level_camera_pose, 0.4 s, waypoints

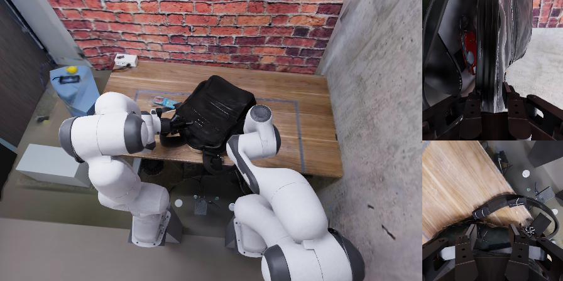R 204 947 504, 8 97 21, -67 21 -71, 46. L -98 1029 637, 88 37 29, 31 -92 24, 26. Camera 1206, 2 88 47, 100 -2 0
R551737376508597521433521429046 L476757409588537529531408524026

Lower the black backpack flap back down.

R551737376509597521433521429046 L474768408591525534521403514029
